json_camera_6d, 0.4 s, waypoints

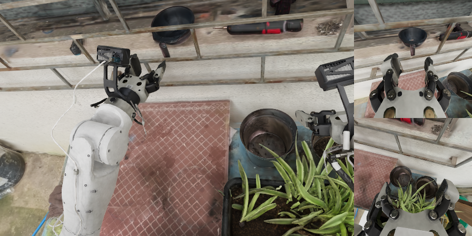R 305 -26 534, 5 -43 90, 95 -25 -17, 120. L -68 -138 677, 38 -77 52, 91 19 -38, 63. Camera 872, -25 -47 -85
{"right": {"position": [0.305, -0.026, 0.534], "rotation": [-0.302, -0.866, -0.398, 0.952, -0.253, -0.171], "gripper": 0.120}, "left": {"position": [-0.068, -0.138, 0.677], "rotation": [-0.194, -0.612, -0.767, 0.905, 0.190, -0.380], "gripper": 0.063}}

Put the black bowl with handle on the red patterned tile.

{"right": {"position": [0.305, -0.026, 0.534], "rotation": [-0.302, -0.866, -0.398, 0.952, -0.253, -0.171], "gripper": 0.120}, "left": {"position": [-0.059, -0.153, 0.689], "rotation": [-0.188, -0.614, -0.767, 0.906, 0.194, -0.377], "gripper": 0.062}}
